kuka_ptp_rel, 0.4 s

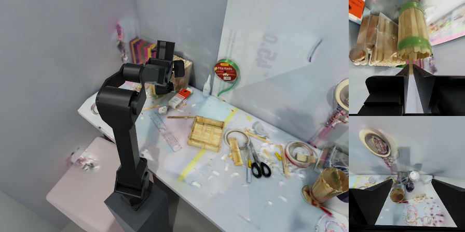R joints 0 71 74 -43 1 0, 359 -250 286, 77 -1 -64, 0 -100 2, 86. L joints 24 96 56 5 -21 167, 396 497 136, 55 64 -54, -75 66 2, 7. Camera -124 3 699, 50 39 -77, 62 -79 0

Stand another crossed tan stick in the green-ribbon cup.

L: PTP_REL {A1 -0.06, A2 0.19, A3 -0.59, A4 0.97, A5 0.22, A6 0.06}
L: GRIP(21.1)
